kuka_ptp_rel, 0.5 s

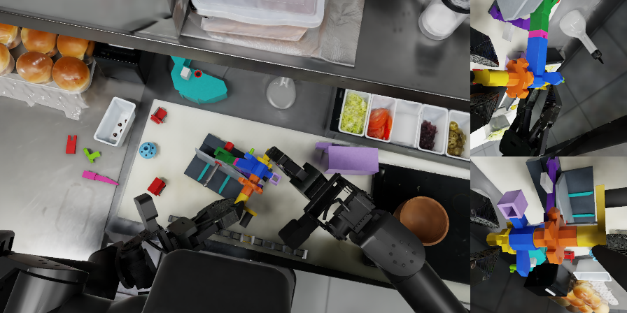R joints -8 -55 31 -133 51 -10 43, 385 -46 235, 47 63 -62, 19 61 77, 29. L joints -2 65 -80 -141 69 -35 23, 257 10 230, 71 -65 -28, -17 -55 82, 35. Camera 153 -9 1110, 23 6 -97, 23 -97 0

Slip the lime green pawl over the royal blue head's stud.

R: PTP_REL {A1 1.72, A2 -2.59, A3 -1.99, A4 -1.94, A5 -1.55, A6 0.53, A7 -0.71}
R: GRIP(29.9)
L: PTP_REL {A1 1.28, A2 2.11, A3 -0.66, A4 -1.00, A5 -0.96, A6 -1.34, A7 -0.87}
L: GRIP(34.6)
